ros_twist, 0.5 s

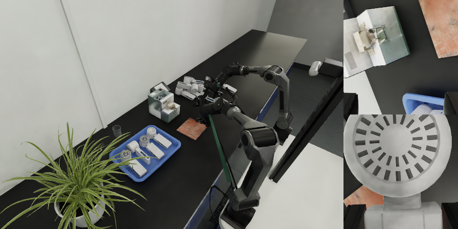R 457 -211 120, 32 45 -83, -45 -70 -55, 44. L 387 41 194, 70 -23 -67, -59 33 -73, 62. Camera 0 741 842, 48 -60 -64, -78 -62 0

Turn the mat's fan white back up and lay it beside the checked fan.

right_twist: {linear: {x: 0.033, y: -0.124, z: -0.018}, angular: {x: -0.28, y: -0.20, z: 0.15}}
right_gripper: {position: 0.000}
left_twist: {linear: {x: 0.045, y: 0.086, z: -0.025}, angular: {x: -0.35, y: 0.21, z: 0.57}}
left_gripper: {position: 0.062}
